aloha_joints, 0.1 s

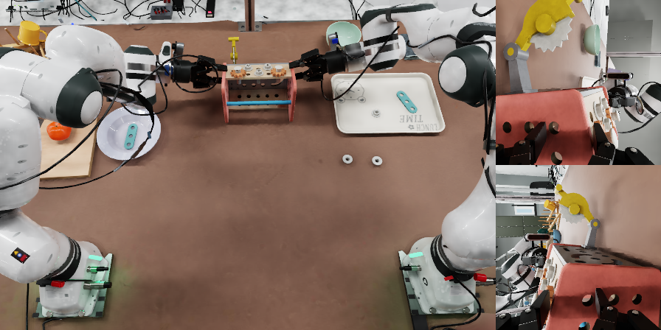R joints 3 45 11 -96 83 114 -48, 625 -144 126, -2 96 -27, 1 -27 -96, 56. L joints -33 41 15 -103 -108 114 49, 616 99 126, 14 -95 -29, 5 -29 96, 56. Camera -188 -2 1049, 44 2 -90, -1 -100 -2
[-0.573, 0.716, 0.257, -1.802, -1.888, 1.983, 0.860, 0.62, 0.059, 0.787, 0.196, -1.674, 1.453, 1.993, -0.845, 0.62]

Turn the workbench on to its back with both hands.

[-0.578, 0.773, 0.232, -1.727, -1.886, 1.957, 0.839, 0.62, 0.077, 0.863, 0.216, -1.590, 1.446, 1.947, -0.821, 0.62]
